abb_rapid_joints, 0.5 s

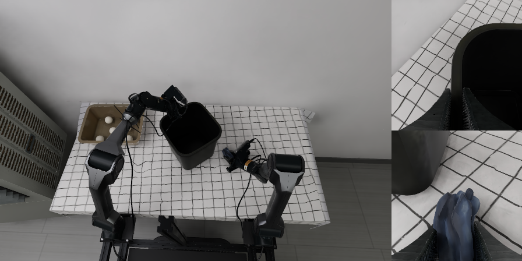R joints -3 114 -28 -52 -52 6, 339 -179 15, 59 59 -55, 71 -71 0, 27. L joints -16 113 -102 -40 53 52, 468 45 224, 37 -60 -71, -81 -58 8, 10. Camera -103 -43 1026, 50 3 -87, 4 -100 -1
T_ROB_R: MoveAbsJ [-3.0,114.4,-27.6,-52.3,-52.4,5.9], vmax, fine, tool0;
T_ROB_R: g_MoveTo 26.7;
T_ROB_L: MoveAbsJ [-16.0,112.8,-102.2,-39.8,53.1,52.4], vmax, fine, tool0;
T_ROB_L: g_MoveTo 9.7;

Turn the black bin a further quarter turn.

T_ROB_R: MoveAbsJ [-4.7,114.4,-26.7,-52.7,-52.5,6.1], vmax, fine, tool0;
T_ROB_R: g_MoveTo 0.0;
T_ROB_L: MoveAbsJ [-15.0,123.4,-121.1,-41.9,69.3,59.7], vmax, fine, tool0;
T_ROB_L: g_MoveTo 42.4;
